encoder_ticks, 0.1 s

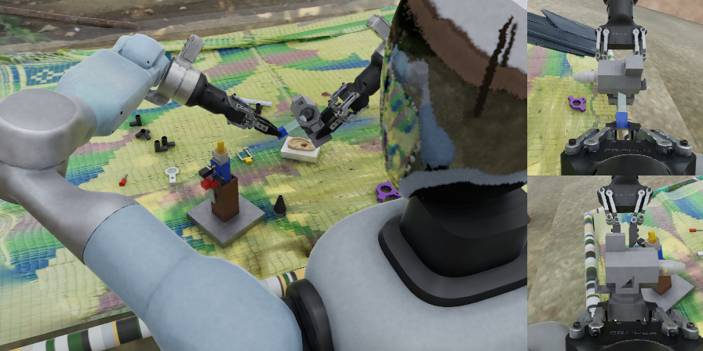R joints 43 35 -70 85 67 -34 -65, 498 -97 281, -5 76 -64, 95 -16 -27, 43. L joints -48 -59 85 -64 -81 15 76, 515 -14 288, -29 -80 -53, -95 16 27, 16. Camera -243 272 883, 71 -24 -66, -32 -95 0
2539,2445,1257,3012,2815,1664,1306,43,1503,1379,3015,1318,1121,2215,2916,16

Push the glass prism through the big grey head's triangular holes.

2539,2445,1257,3012,2815,1664,1307,0,1500,1373,3013,1316,1118,2222,2912,0
